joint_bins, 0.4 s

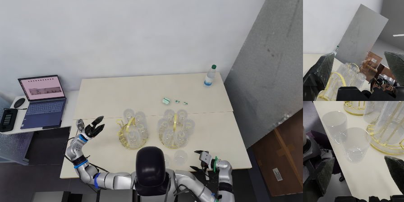R joints 52 -54 -43 -20 42 -6 77, 119 -235 121, 39 75 -54, 89 -45 2, 81. L joints -28 71 26 23 -89 58 -66, 288 245 335, 48 -80 37, -82 -26 50, 81. Camera -129 -6 1128, 55 -1 -83, -6 -100 -3

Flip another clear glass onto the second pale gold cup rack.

128 122 144 127 124 120 113 255 128 128 128 128 128 128 128 255
